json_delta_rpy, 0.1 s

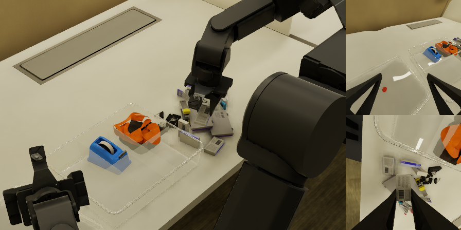R 403 -84 83, 6 2 -100, 94 35 6, 29. L 422 380 147, 80 -37 -47, -42 -91 0, 99. Camera -284 756 949, 53 -56 -63, -73 -69 -1

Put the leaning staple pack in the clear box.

{"right": {"position": {"x": -1.3, "y": 8.2, "z": 8.5}, "rotation": {"roll": 0.1, "pitch": 0.5, "yaw": -0.8}, "grip": 0.17}}
